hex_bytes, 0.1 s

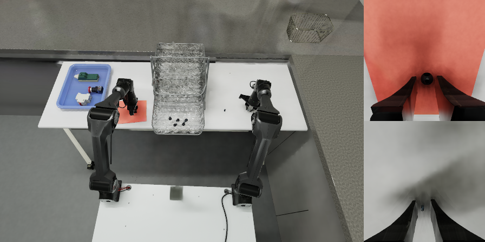R 387 964 607, 2 100 5, 86 1 -52, 17. L -263 963 603, 0 100 0, -10 0 100, 27. Camera 978, 0 88 48, 100 0 0

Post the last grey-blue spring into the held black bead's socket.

8008007FC800800800D67800800800800800800B6F
